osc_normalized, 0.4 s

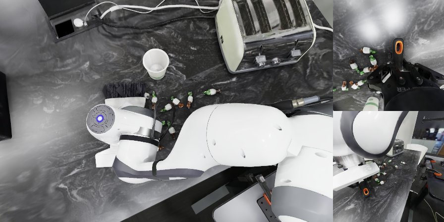R 560 408 17, -2 -2 -100, 48 87 -2, 35. Camera 375 353 955, 20 -12 -97, -52 -86 0

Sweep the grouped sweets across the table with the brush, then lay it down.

[0.006, 0.007, 0.027, 0.000, 0.000, 0.000, 1.00]
